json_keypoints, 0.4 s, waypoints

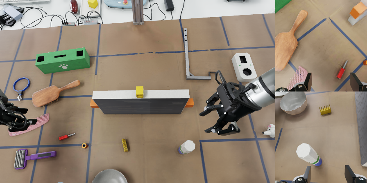R 348 -218 202, -19 55 -81, 98 7 -19, 60. L 397 416 197, 23 -33 -91, -67 -74 10, 66. Camera 203 -18 813, 41 4 -91, -2 -100 -6
{"right": {"points": [371.2, -283.6, 299.9, 309.0, -220.1, 209.9, 387.0, -214.9, 194.9]}, "left": {"points": [369.0, 455.8, 306.4, 368.0, 384.1, 201.0, 425.2, 447.7, 192.3]}}

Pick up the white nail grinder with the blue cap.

{"right": {"points": [348.1, -271.4, 238.3, 267.0, -223.3, 153.9, 333.5, -178.2, 154.0]}, "left": {"points": [365.8, 598.7, 194.4, 358.3, 515.0, 98.4, 433.6, 557.5, 94.5]}}
